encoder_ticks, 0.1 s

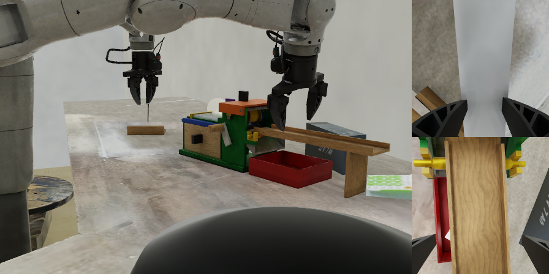R joints 15 -65 -33 -35 41 -12 78, 609 -229 141, 12 27 -96, 95 24 19, 89. L joints -65 -62 91 -99 -78 26 -52, 393 337 133, 0 1 -100, -89 -45 -1, 44. Camera 49 -1060 294, 37 91 -19, 93 -37 0
2215,1304,1676,1652,2512,1915,2939,89,1308,1347,3083,921,1166,2340,1461,44

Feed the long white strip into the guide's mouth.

2215,1304,1676,1652,2512,1915,2939,90,1309,1349,3086,928,1171,2338,1455,39
